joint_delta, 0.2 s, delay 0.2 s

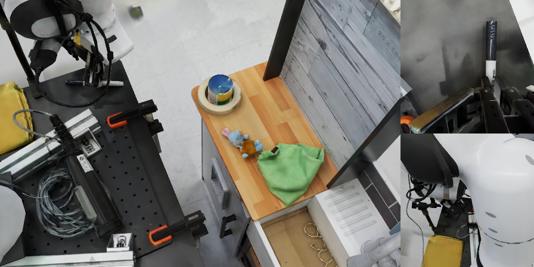R joints 52 19 -5 -153 40 165 30, 259 260 166, -15 5 -99, 37 93 0, 11. Camera 297 -308 923, 16 43 -89, 94 -34 0

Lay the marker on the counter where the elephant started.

R535427429486401444570489
